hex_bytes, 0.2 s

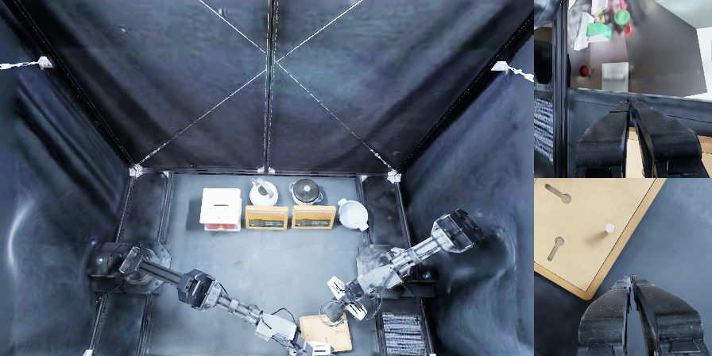R 264 1160 76, -29 93 -23, -64 -1 77, 0. L 223 1164 -101, 61 65 -45, -75 66 -6, 0. Camera 1235, 2 89 45, 100 -2 0

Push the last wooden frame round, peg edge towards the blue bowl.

7AC8038EA800800800FFF7AC88F89080B8017FBFFF
